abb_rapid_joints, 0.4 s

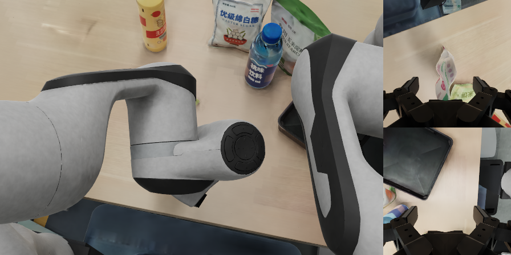R joints 0 -41 -1 -154 1 112 45, 326 -253 306, -1 2 -100, -100 1 1, 85. L joints -30 -13 -24 -158 23 135 84, 255 17 141, 20 34 -92, 30 87 38, 85. Camera -21 -70 1031, 36 8 -93, 21 -98 0
T_ROB_R: MoveAbsJ [0.0,-40.8,-1.0,-154.0,0.5,112.5,44.7], vmax, fine, tool0;
T_ROB_R: g_MoveTo 84.9;
T_ROB_L: MoveAbsJ [-30.3,-13.1,-23.7,-158.3,23.1,134.8,84.2], vmax, fine, tool0;
T_ROB_L: g_MoveTo 84.6;

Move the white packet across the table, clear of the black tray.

T_ROB_L: MoveAbsJ [-33.9,-19.5,-22.9,-156.9,17.6,128.9,89.0], vmax, fine, tool0;
T_ROB_L: g_MoveTo 85.0;
